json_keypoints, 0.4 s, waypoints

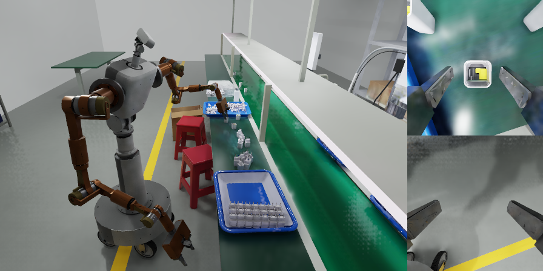R 605 -443 -189, 49 -2 -87, -1 -100 1, 84. L 509 741 50, 36 -1 -93, -3 -100 0, 57. Base. Head 48 45. Camera 914 -1173 857, -27 85 -45, 95 30 0
{"right": {"points": [546.3, -440.7, -84.9, 606.2, -390.7, -189.8, 604.8, -494.4, -188.6]}, "left": {"points": [465.6, 741.8, 162.3, 507.9, 702.3, 50.5, 510.2, 778.8, 50.5]}, "base": [0.0, 0.0, 0.000], "head": [0.836, 0.785]}

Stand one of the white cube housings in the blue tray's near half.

{"left": {"points": [466.5, 741.9, 144.1, 509.9, 722.4, 32.5, 511.1, 758.8, 32.5]}, "head": [0.834, 0.784]}
